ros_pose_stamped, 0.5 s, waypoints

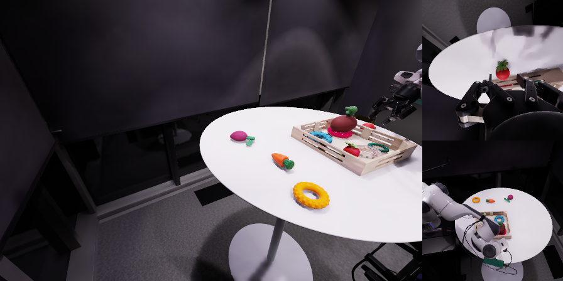R 557 -427 59, 25 48 -84, -88 47 0, 69. Camera 275 565 378, 77 -40 -49, -47 -88 -3
pose: {position: {x: 0.5567, y: -0.4266, z: 0.0593}, orientation: {x: -0.493, y: 0.822, z: 0.148, w: 0.243}}
gripper: {position: 0.0690}

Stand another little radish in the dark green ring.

pose: {position: {x: 0.5656, y: -0.4049, z: 0.0256}, orientation: {x: -0.493, y: 0.822, z: 0.150, w: 0.245}}
gripper: {position: 0.0695}
